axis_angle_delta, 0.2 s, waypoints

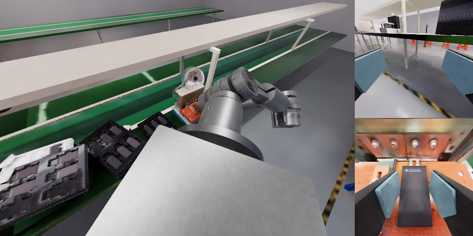R 151 -746 137, 59 -39 -71, -55 -84 0, 41. L 330 399 -23, 100 0 -2, 0 -100 1, 82. Base. Head -67 50. Camera 38 -57 784, 24 -60 -76, -92 -39 1

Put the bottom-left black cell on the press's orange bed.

right position: 0.1 -0.1 0.1; rotation: 0.50 -0.83 0.25 0.1; gripper: 3.5
left position: 0.0 0.0 0.0; rotation: 0.16 -0.19 -0.97 0.1
base: 0.0 0.0 0.0
head: 0.1 0.0
